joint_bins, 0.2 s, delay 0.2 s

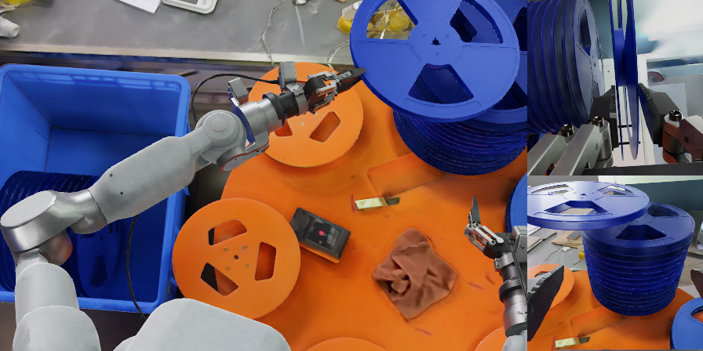R joints -76 50 52 119 44 -35 -14, 539 -315 398, 92 29 -27, 29 -96 -3, 100. L joints 17 -57 25 -82 -141 5 -1, 706 -9 372, 72 -69 -6, 2 -6 100, 18. Camera -24 -82 1567, 36 13 -92, 34 -94 0

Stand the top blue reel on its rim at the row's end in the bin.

128 128 128 128 128 128 128 255 132 143 125 117 123 132 126 0
